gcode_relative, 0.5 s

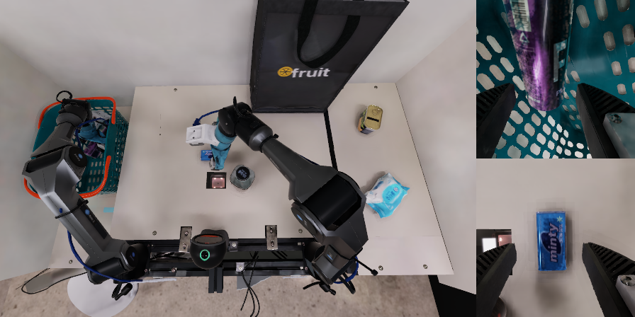R 329 42 200, -1 33 -94, 100 0 0, 73. L 414 569 69, -14 41 -90, -43 -85 -31, 66. Camera 112 -43 812, 30 0 -95, -1 -100 0

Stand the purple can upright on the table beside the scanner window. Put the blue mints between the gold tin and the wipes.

T1 G91 G1 X0.4 Y5.0 Z-17.1 A0.0 B0.0 C0.0 S71.6
T2 G91 G1 X0.0 Y7.2 Z-15.7 A0.0 B0.0 C0.0 S64.6
